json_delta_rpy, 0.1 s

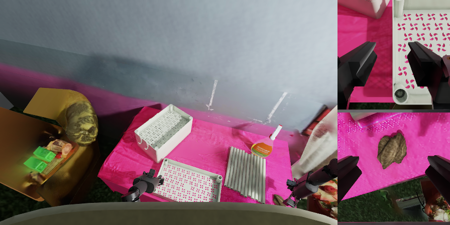R 381 -606 89, 1 0 -100, 76 -65 0, 77. L 483 74 94, 55 -19 -82, -33 -94 -1, 41. Base. Camera 118 1 977, 70 0 -72, 0 -100 0

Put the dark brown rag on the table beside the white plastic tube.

{"done": true}
